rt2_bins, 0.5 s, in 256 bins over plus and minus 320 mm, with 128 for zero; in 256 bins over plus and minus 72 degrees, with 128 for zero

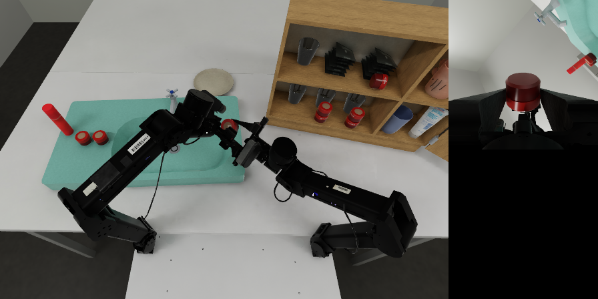R 279 16 232, 63 77 11, -51 51 -69, 47. L 274 29 243, 52 -56 -64, 73 69 -1, 68. Camera -193 29 837, 54 1 -84, 1 -100 0

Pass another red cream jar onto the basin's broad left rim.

0 128 128 127 128 128 128 52 128 127 128 128 128 129 154
